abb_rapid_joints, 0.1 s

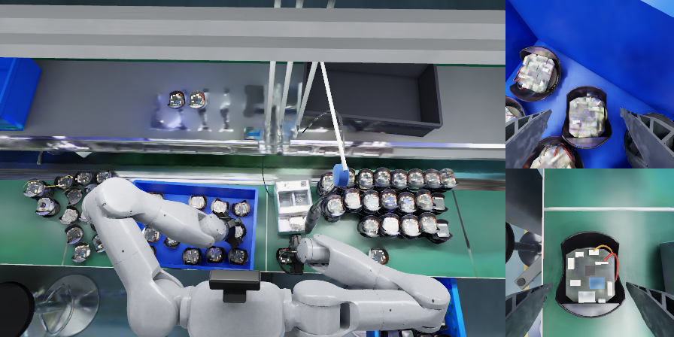R joints -72 -5 24 -138 10 42 34, 155 -178 30, 1 23 -97, 100 0 1, 79. L joints 158 61 -121 -134 -109 12 29, 248 41 66, 18 -32 -93, -87 -50 0, 78. Camera 71 -45 1254, 35 2 -94, 2 -100 -1
T_ROB_R: MoveAbsJ [-72.5,-5.5,23.5,-138.3,9.6,42.4,33.8], vmax, fine, tool0;
T_ROB_R: g_MoveTo 79.2;
T_ROB_L: MoveAbsJ [158.2,60.9,-121.2,-133.6,-109.3,11.5,28.5], vmax, fine, tool0;
T_ROB_L: g_MoveTo 77.8;

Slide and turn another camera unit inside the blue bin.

T_ROB_R: MoveAbsJ [-72.5,-5.1,23.6,-138.4,9.9,42.2,33.8], vmax, fine, tool0;
T_ROB_R: g_MoveTo 79.6;
T_ROB_L: MoveAbsJ [158.1,61.1,-121.1,-133.5,-109.3,11.5,28.4], vmax, fine, tool0;
T_ROB_L: g_MoveTo 78.3;
